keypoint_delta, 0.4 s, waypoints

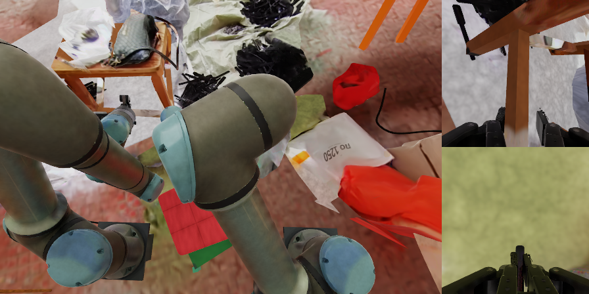R -160 955 325, 0 100 0, -77 0 -63, 9. L -364 787 427, -25 75 61, 7 -62 78, 40. Camera 968, -2 94 33, 100 2 0

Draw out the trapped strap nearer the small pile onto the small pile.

R516496487493501494507501506 L500499500500499500501495508
